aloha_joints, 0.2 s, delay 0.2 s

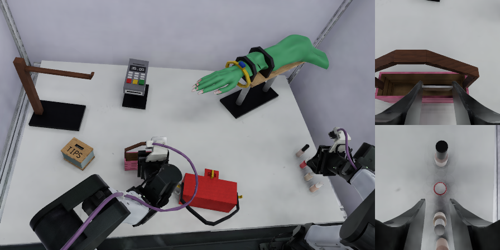R joints -43 74 38 -13 -32 -30, 278 -458 78, 78 2 -63, 1 -100 -2, 32. L joints -51 88 24 42 -52 -19, 308 127 81, 97 5 -22, 6 -100 1, 39. Camera -118 200 859, 56 -21 -80, -11 -98 18
[-0.898, 1.542, 0.411, 0.741, -0.913, -0.340, 0.45, -0.744, 1.299, 0.660, -0.224, -0.553, -0.528, 0.37]

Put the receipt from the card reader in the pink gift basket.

[-0.898, 1.542, 0.411, 0.741, -0.913, -0.340, 0.37, -0.704, 1.364, 0.667, -0.130, -0.517, -0.492, 0.36]
